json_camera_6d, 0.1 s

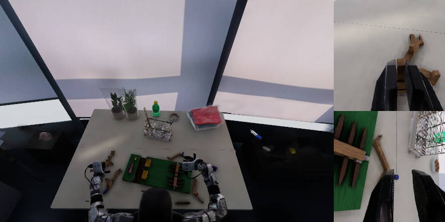R 114 304 1004, -60 -8 80, 3 -100 -8, 20. L -424 346 1060, -13 -45 89, 99 -11 9, 9. Camera 1073, 3 -69 -73
{"right": {"position": [0.114, 0.304, 1.004], "rotation": [-0.801, 0.028, -0.597, 0.027, -0.996, -0.084], "gripper": 0.020}, "left": {"position": [-0.424, 0.346, 1.060], "rotation": [-0.055, -0.889, -0.455, 0.990, -0.107, 0.091], "gripper": 0.009}}

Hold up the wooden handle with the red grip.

{"right": {"position": [0.093, 0.297, 1.005], "rotation": [-0.775, 0.209, -0.597, -0.100, -0.973, -0.210], "gripper": 0.021}, "left": {"position": [-0.414, 0.330, 1.044], "rotation": [0.010, -0.884, -0.467, 0.994, -0.042, 0.100], "gripper": 0.000}}
